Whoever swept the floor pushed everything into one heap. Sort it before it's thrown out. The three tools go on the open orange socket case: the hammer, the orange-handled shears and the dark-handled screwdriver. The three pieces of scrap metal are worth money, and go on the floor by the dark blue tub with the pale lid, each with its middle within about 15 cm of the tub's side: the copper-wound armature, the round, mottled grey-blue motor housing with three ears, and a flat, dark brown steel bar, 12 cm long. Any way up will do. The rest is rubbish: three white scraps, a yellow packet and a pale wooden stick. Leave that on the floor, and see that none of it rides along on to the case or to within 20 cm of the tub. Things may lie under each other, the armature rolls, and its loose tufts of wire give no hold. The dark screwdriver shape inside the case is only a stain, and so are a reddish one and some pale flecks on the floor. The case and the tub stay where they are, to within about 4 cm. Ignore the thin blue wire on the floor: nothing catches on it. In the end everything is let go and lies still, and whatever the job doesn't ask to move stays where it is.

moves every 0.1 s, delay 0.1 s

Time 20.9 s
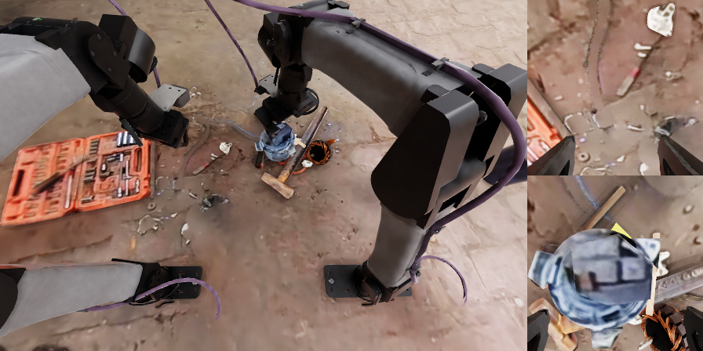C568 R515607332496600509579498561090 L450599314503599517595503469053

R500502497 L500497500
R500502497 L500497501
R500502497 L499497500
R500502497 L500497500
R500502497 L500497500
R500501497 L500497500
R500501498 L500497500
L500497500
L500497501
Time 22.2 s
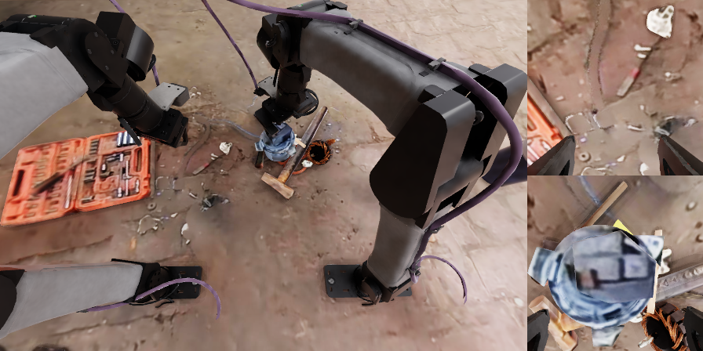C568 R515607331497600507579498561090 L450598315503598518595503469053

hold
R499508501
R499516501
R498522502
R499525501
R499522502
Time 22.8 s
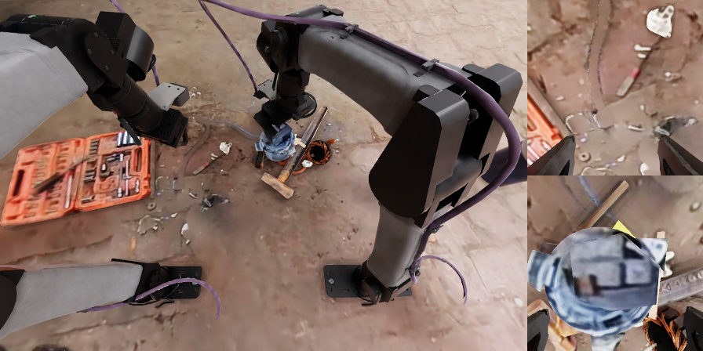C568 R515610331497600507579498561090 L450598315503598518595503469053

R499515502
R499513502
R499513501
R500515500
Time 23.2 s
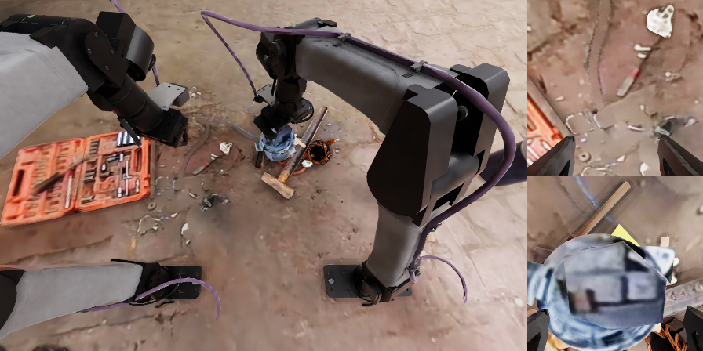C568 R515614332497600507579498562090 L450598315503598518595503469053

R500515500
R500515500
R500513500
R500511499
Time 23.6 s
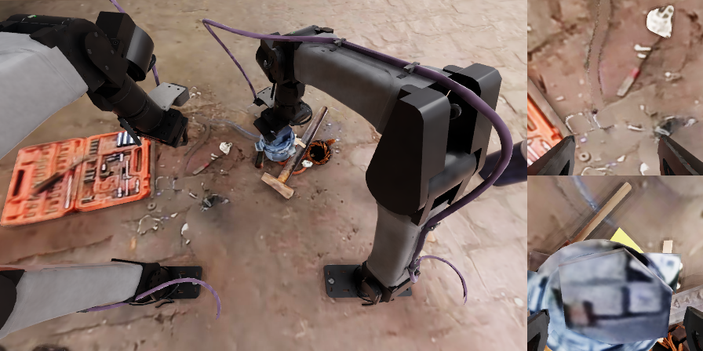C568 R515617332497600507579498562090 L450598315503598518595503469053

R500508499
R501507498
R501507498
R502507497
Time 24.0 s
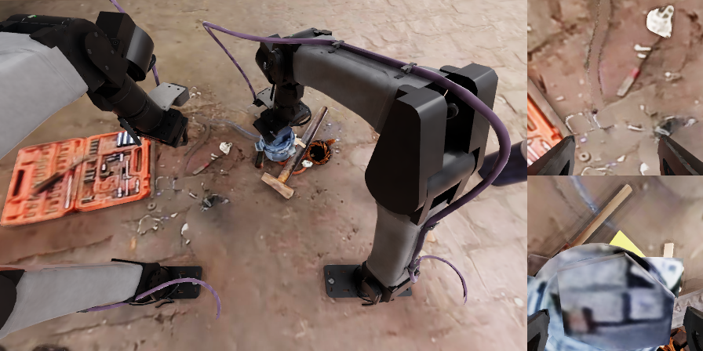C568 R514617333497600508579498562090 L450598315503598518595503469053

R502507497
R502507497
R501506498
R501505498
R501504498
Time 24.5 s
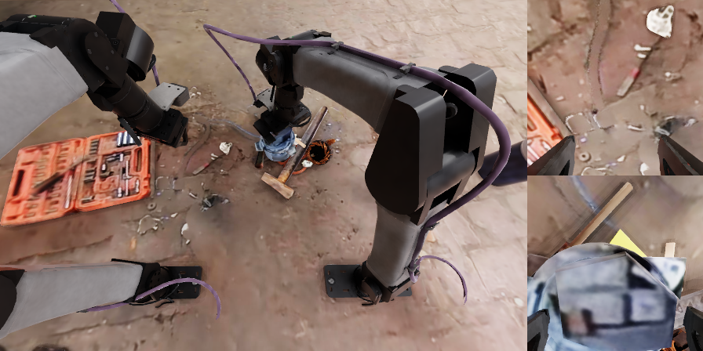C568 R514618333497600508579498562090 L450598315503598518595503469053

R501504499
R501504499
R501503498
R501503498
R501503498
R501503499
R501503499
R501502499
R501502499
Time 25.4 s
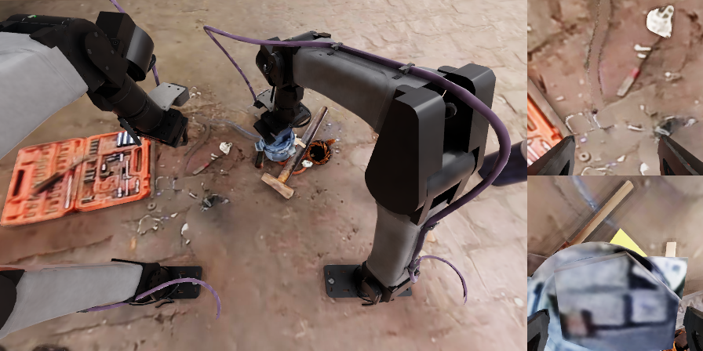C568 R514618332497600507579498562090 L450598315503598518595503469053

R501502499
R501502499
R501502499
hold
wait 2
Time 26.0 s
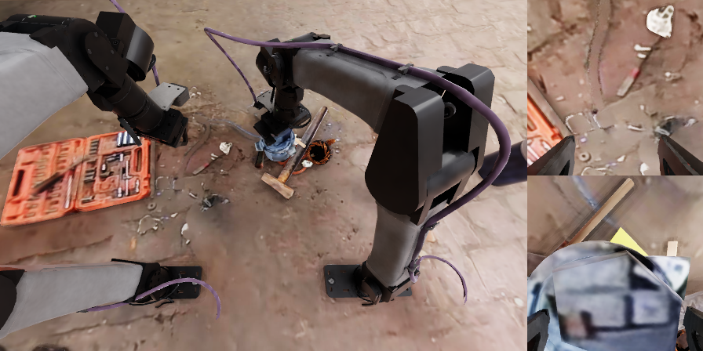C568 R515619332497600507579498562090 L450598315503598518595503469053

hold
hold
hold
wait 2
R500499500500500500460
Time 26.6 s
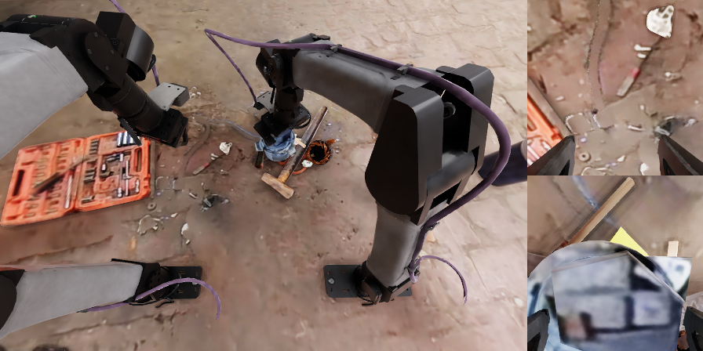C568 R515619332497600507579498562090 L450598315503598518595503469053

R500499500500500500460
R499499500499500501460
R499499499499500501460
R499498499499500501460
